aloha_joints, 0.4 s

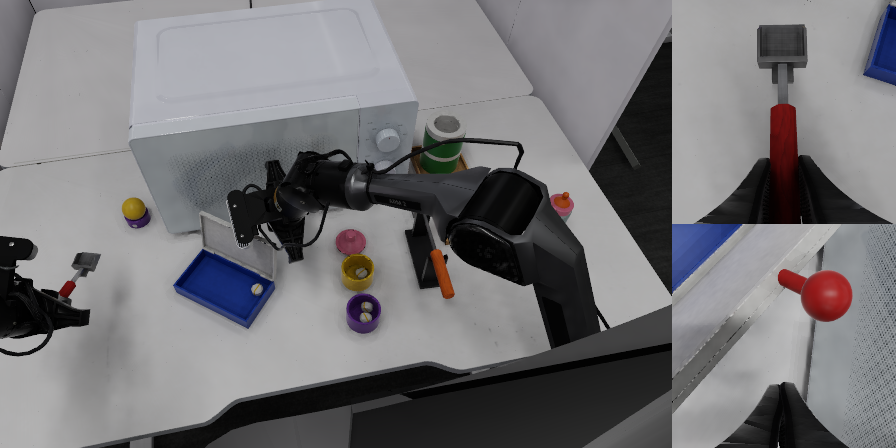R joints 44 121 -92 -16 37 -43, 394 37 91, 42 23 -88, 89 8 44, 0. L joints 26 71 -35 -36 41 71, 264 351 150, 51 -16 -84, -31 -95 0, 14. Camera -142 37 796, 58 -12 -80, -19 -98 0
[0.459, 1.245, -0.615, -0.629, 0.723, 1.236, 0.14, 0.770, 2.117, -1.605, -0.286, 0.654, -0.745, 0.00]

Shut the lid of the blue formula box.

[0.460, 1.245, -0.614, -0.629, 0.722, 1.237, 0.00, 0.894, 2.108, -1.600, -0.368, 0.708, -0.566, 0.00]
